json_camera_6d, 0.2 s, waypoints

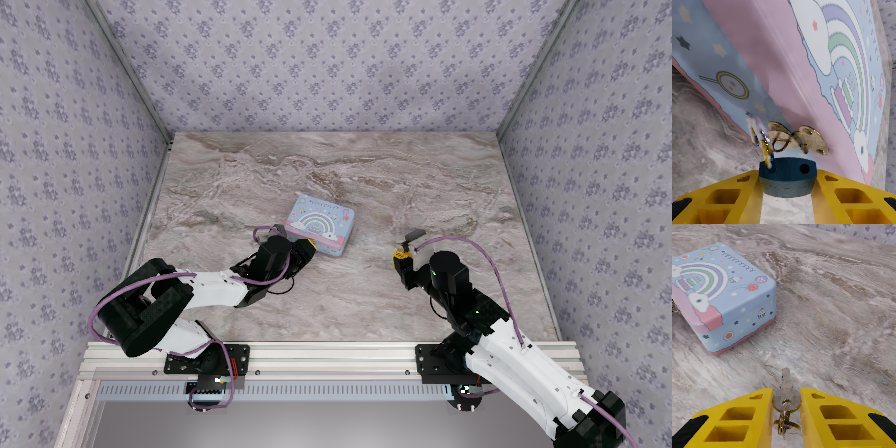R 159 71 884, -44 -46 77, 87 -42 25, 13. L -76 71 982, 51 -29 81, 57 -59 -57, 24. Camera 945, 0 -50 -86
{"right": {"position": [0.159, 0.071, 0.884], "rotation": [-0.213, -0.782, -0.585, 0.870, -0.425, 0.250], "gripper": 0.013}, "left": {"position": [-0.076, 0.071, 0.982], "rotation": [-0.646, -0.751, 0.135, 0.569, -0.592, -0.571], "gripper": 0.024}}

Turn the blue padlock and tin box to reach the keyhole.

{"right": {"position": [0.159, 0.071, 0.884], "rotation": [-0.220, -0.783, -0.582, 0.872, -0.426, 0.244], "gripper": 0.000}, "left": {"position": [-0.109, 0.083, 0.955], "rotation": [-0.490, -0.855, -0.168, 0.806, -0.371, -0.461], "gripper": 0.014}}
